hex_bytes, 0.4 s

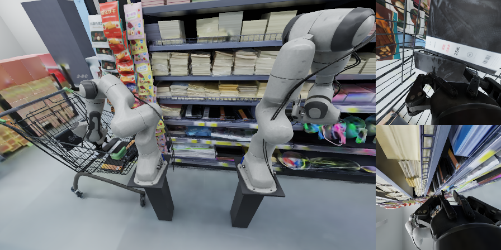R 506 524 804, -64 35 68, 24 94 -26, 35. L -787 840 875, 11 94 31, 0 31 -95, 86. Camera 689, -3 58 81, 100 6 0

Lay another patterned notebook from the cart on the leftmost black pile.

800800800800800800996805807818808803800048
